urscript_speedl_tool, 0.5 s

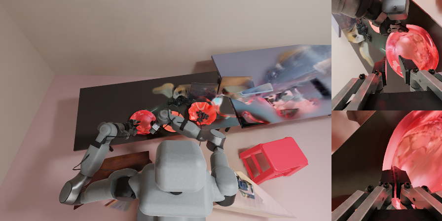R -116 1296 623, -34 92 21, -79 -40 47, 5. L -196 1119 580, 43 71 57, -42 71 -57, 21. Camera 1328, 0 85 52, 100 0 0

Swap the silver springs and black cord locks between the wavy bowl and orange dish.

speedl(in_tool([0.001, 0.001, 0.003, 0.00, 0.00, 0.00]), a=5) # right
rq_move(162) # right
speedl(in_tool([0.000, 0.000, 0.000, 0.00, 0.00, 0.00]), a=5) # left
rq_move(201) # left
